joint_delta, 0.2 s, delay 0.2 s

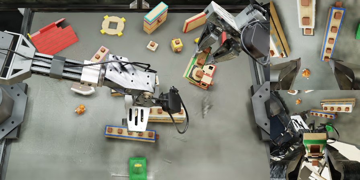R joints -26 -25 22 35 70 -111, 37 -141 307, -35 59 -73, -28 -81 -52, 31. L joints -6 28 -14 2 88 -4, -34 35 111, 2 19 -98, -100 -1 -2, 54. Camera -267 12 839, 38 0 -92, 1 -100 0

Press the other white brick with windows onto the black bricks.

R500500500500500500469 L520532443501448534501
